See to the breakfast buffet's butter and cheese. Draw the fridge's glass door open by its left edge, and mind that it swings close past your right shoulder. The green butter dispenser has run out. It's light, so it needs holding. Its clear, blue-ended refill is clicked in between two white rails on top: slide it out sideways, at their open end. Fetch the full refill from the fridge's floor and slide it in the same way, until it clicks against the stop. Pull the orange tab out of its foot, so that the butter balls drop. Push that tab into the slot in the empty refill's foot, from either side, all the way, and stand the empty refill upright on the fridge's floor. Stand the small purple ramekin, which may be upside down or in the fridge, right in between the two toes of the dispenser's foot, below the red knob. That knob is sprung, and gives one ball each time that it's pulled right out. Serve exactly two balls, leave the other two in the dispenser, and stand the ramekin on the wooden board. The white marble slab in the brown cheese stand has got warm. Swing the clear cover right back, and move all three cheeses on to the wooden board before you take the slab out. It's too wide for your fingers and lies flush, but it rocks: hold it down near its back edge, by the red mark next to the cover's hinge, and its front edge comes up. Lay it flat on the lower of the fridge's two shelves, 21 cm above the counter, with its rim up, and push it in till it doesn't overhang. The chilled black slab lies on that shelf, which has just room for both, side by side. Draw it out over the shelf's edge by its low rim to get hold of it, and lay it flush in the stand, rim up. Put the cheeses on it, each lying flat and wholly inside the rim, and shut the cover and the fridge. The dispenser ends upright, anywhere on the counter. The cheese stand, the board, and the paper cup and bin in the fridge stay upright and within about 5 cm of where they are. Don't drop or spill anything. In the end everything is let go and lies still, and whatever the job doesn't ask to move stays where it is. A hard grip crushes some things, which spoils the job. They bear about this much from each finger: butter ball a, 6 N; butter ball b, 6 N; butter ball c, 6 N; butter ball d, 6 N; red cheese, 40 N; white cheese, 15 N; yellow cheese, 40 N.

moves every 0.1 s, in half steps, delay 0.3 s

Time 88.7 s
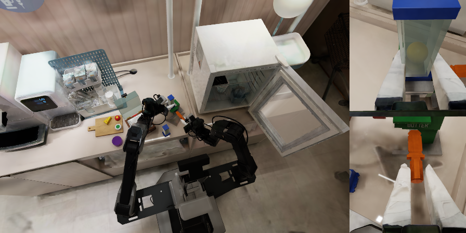C565 R512765375446546570578498562015 L496757399573534559562500422030

R496486499
R498492499
hold
hold
hold
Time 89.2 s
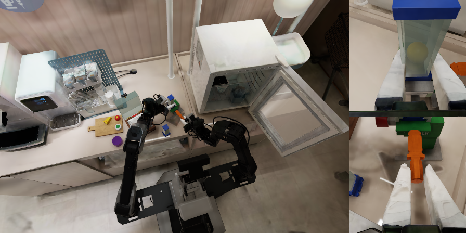C565 R511762374444543571579499562015 L496757399573534559562500422030

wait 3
L498500499500500500527
L498500499498500499527
L501498498500500500520
L509490496
L497484487
L482480476
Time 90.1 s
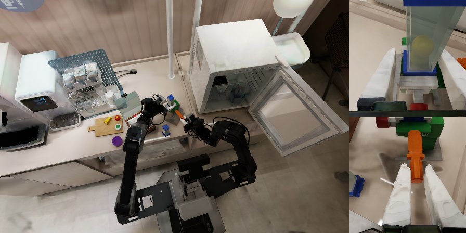C565 R511762374444543571579500562015 L494758399572535559564500423054

L462468456
L445460443
L446450417499500502500
L457446395496502505500
L466452383496504507500
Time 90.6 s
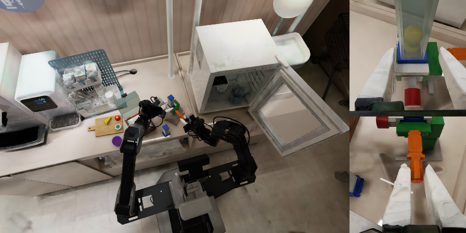C565 R511762374444543571579500562015 L491757395573535559563500422055

L467462379495504509500
L470492377490506512500
L472512376488506513500
L480536393487506515500
L487552411487508515500
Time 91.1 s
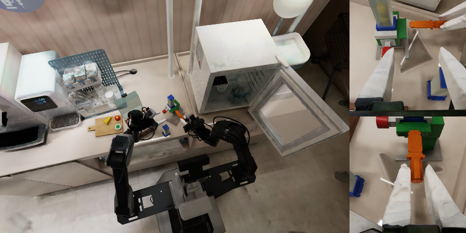C565 R511762374444543571579500562015 L480748367572542555560501420055

L503572466489506511500
L514588508489504509500
L520578526492506506500
L519556522495506503500
L510522515
